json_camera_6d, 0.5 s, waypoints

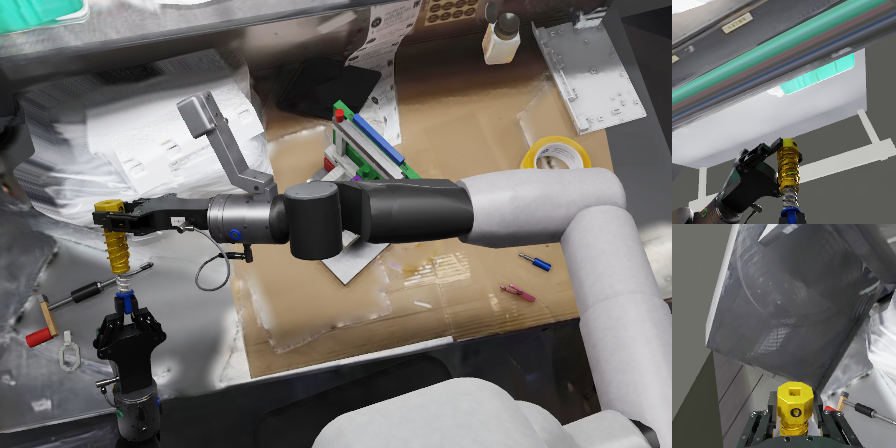R -269 -13 824, -96 -1 29, 28 -30 91, 32. L -267 103 863, 7 -86 -51, -87 20 -45, 9. Camera 1099, 0 -30 -95
{"right": {"position": [-0.269, -0.013, 0.824], "rotation": [-0.075, -0.955, -0.286, 0.282, -0.296, 0.913], "gripper": 0.032}, "left": {"position": [-0.267, 0.103, 0.863], "rotation": [-0.489, -0.471, 0.734, -0.869, 0.196, -0.454], "gripper": 0.009}}

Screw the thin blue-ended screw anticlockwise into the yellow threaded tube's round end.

{"right": {"position": [-0.270, -0.011, 0.822], "rotation": [-0.087, -0.952, -0.292, 0.284, -0.305, 0.909], "gripper": 0.000}, "left": {"position": [-0.269, 0.102, 0.862], "rotation": [-0.493, -0.470, 0.732, -0.867, 0.201, -0.456], "gripper": 0.021}}
